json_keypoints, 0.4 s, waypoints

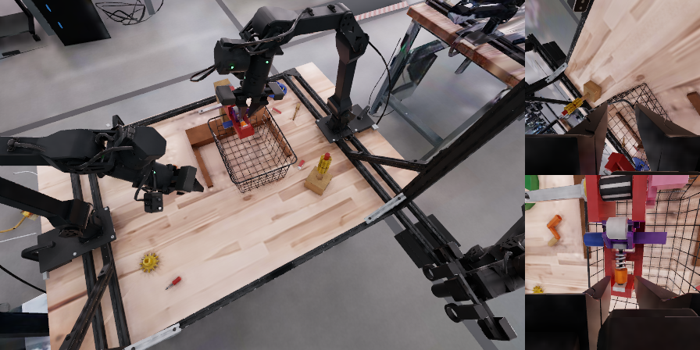R 23 -89 243, 3 27 -96, -3 -96 -27, 20. L -125 119 225, -22 -61 -76, 62 52 -59, 25. Camera -445 102 774, 44 -23 -87, -46 -89 1
{"right": {"points": [19.4, -120.4, 358.8, 24.0, -69.3, 248.5, 22.9, -107.9, 237.8]}, "left": {"points": [-98.2, 191.9, 316.7, -111.0, 130.1, 212.2, -138.4, 107.1, 238.7]}}

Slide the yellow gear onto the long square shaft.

{"right": {"points": [20.2, -119.9, 361.0, 23.9, -69.8, 250.3, 22.6, -108.0, 240.0]}, "left": {"points": [-97.8, 192.1, 316.8, -110.0, 130.5, 212.0, -138.3, 106.9, 239.1]}}
